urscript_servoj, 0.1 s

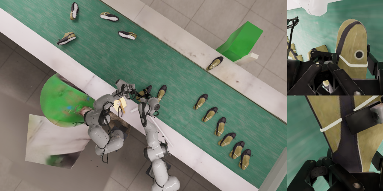R joints 52 69 -10 -61 59 157 27, 607 336 58, 22 57 -79, 36 70 61, 73. L joints 55 45 -34 -114 -32 128 55, 542 350 67, 7 -78 -62, 12 62 -78, 57. Camera 496 260 1511, 5 4 -100, 57 -82 -1
servoj([0.9141, 1.2073, -0.1832, -1.0572, 1.0295, 2.7320, 0.4722]) # right
rq_move(46) # right
servoj([0.9596, 0.7848, -0.5873, -1.9909, -0.5627, 2.2305, 0.9528]) # left
rq_move(91) # left

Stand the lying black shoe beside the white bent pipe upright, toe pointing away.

servoj([0.8890, 1.2492, -0.1523, -1.0160, 1.0533, 2.7645, 0.4316]) # right
rq_move(1) # right
servoj([0.9303, 0.8007, -0.5717, -1.9637, -0.5327, 2.2432, 0.9397]) # left
rq_move(207) # left
